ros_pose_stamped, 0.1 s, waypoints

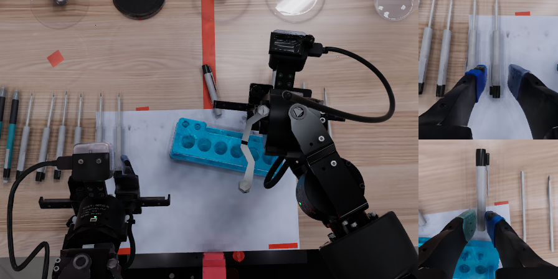R 294 -92 34, 31 -5 -95, -14 -99 1, 9. L 220 137 31, 70 -1 -72, -1 -100 1, 20. Camera 157 8 698, 13 -1 -99, -3 -100 0
right_pose: {position: {x: 0.2942, y: -0.0917, z: 0.0339}, orientation: {x: 0.985, y: -0.067, z: 0.156, w: 0.017}}
right_gripper: {position: 0.0089}
left_pose: {position: {x: 0.2195, y: 0.1374, z: 0.0312}, orientation: {x: 0.926, y: -0.004, z: 0.376, w: 0.006}}
left_gripper: {position: 0.0202}

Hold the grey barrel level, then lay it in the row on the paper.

right_pose: {position: {x: 0.2891, y: -0.0852, z: 0.0700}, orientation: {x: 0.971, y: 0.078, z: 0.224, w: 0.021}}
right_gripper: {position: 0.0000}
left_pose: {position: {x: 0.2211, y: 0.1228, z: 0.0983}, orientation: {x: 0.926, y: -0.073, z: 0.360, w: 0.089}}
left_gripper: {position: 0.0296}
